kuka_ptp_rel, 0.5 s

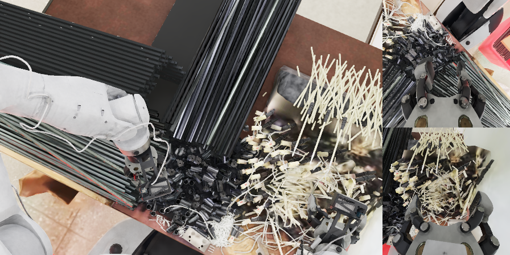R joints -89 -73 90 -126 -75 0 63, 461 -241 248, 81 13 -57, 18 -98 3, 120. L joints 145 42 -119 -114 64 -41 15, 250 175 212, -31 -43 -85, -80 59 0, 52. Camera 224 31 1216, 20 14 -97, 56 -83 0

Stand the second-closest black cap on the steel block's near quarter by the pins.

L: PTP_REL {A1 4.58, A2 14.54, A3 -2.00, A4 3.13, A5 11.09, A6 3.13, A7 6.76}
L: GRIP(41.3)
